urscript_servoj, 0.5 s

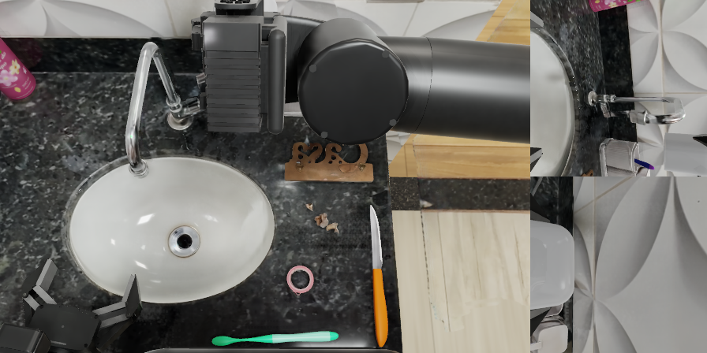R joints -94 -23 89 -109 -137 4 -86, 511 30 285, 71 1 -70, 1 -100 0, 74. L joints 71 11 7 -150 7 3 -3, 255 231 116, 95 -15 -27, -16 -99 -3, 107. Camera 157 2 757, 33 0 -94, 1 -100 0
servoj([-1.6476, -0.4076, 1.5588, -1.8994, -2.3990, 0.0633, -1.5093]) # right
rq_move(79) # right
servoj([1.2373, 0.1874, 0.1244, -2.6185, 0.1209, 0.0587, -0.0448]) # left
rq_move(0) # left

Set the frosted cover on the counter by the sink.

servoj([-1.5835, -0.3226, 1.8001, -1.9206, -2.2676, -0.1763, -1.4295]) # right
rq_move(175) # right
